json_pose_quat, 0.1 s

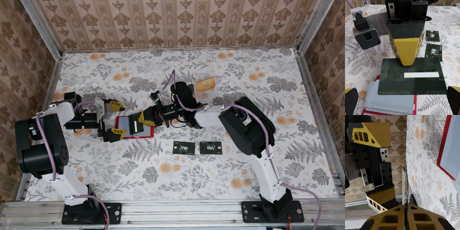R 308 136 106, -17 96 -21, 0 -21 -98, 0. L 302 207 118, 17 -94 -31, -98 -18 -1, 93. Camera -162 -1 947, 50 3 -86, 0 -100 -3
{"right": {"position": [0.308, 0.136, 0.106], "rotation": [0.626, -0.775, -0.054, 0.064], "gripper": 0.000}, "left": {"position": [0.302, 0.207, 0.118], "rotation": [0.375, 0.620, -0.519, 0.454], "gripper": 0.093}}

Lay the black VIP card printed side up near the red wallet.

{"right": {"position": [0.299, 0.122, 0.111], "rotation": [0.603, -0.786, -0.126, -0.050]}, "left": {"position": [0.302, 0.245, 0.108], "rotation": [0.351, 0.651, -0.518, 0.430], "gripper": 0.094}}
